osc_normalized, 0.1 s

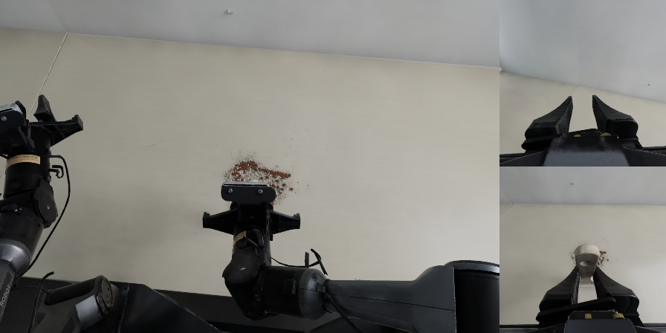R 207 30 168, 78 6 -63, 8 -100 0, 23. L 304 429 279, 91 38 -16, 39 -92 1, 35. Camera -24 17 790, 43 3 -90, 9 -100 1

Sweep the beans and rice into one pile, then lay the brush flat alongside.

[0.089, 0.010, -0.001, -0.001, -0.032, -0.002, 1.00, 0.000, 0.000, 0.000, 0.000, 0.000, 0.000, 0.29]
